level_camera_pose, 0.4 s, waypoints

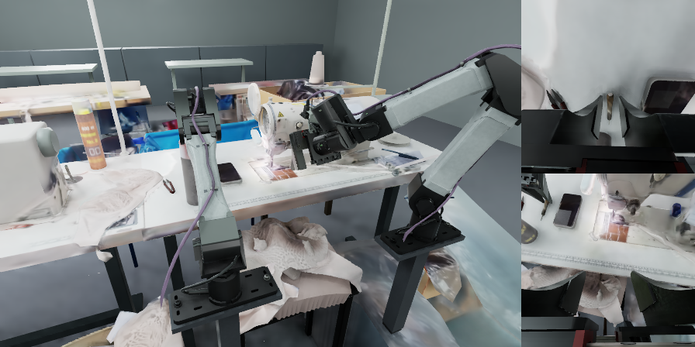R 132 355 764, -42 49 77, 87 -2 49, 86. L -225 462 911, -12 94 31, 92 -1 38, 30. Camera 480, 0 46 89, 100 0 0
R533589441458549577587498549086 L444615478488594531592499538030

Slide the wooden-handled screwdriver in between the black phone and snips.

R533589441458548577587499549087 L444606477485592536592500538031
